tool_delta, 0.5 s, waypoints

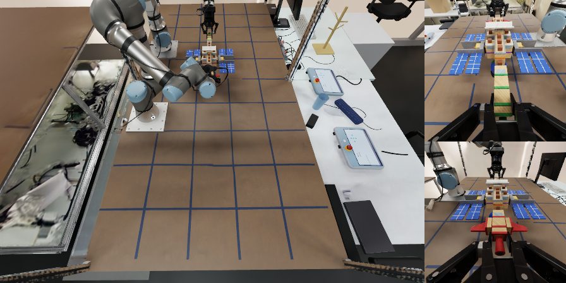R -26 773 884, 0 51 86, 100 -1 1, 31. L -28 781 1333, 0 70 -71, -100 0 0, 32. Camera 991, -1 87 49, 100 1 0

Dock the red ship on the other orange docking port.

R503500506500500501469 L504500504500499500468
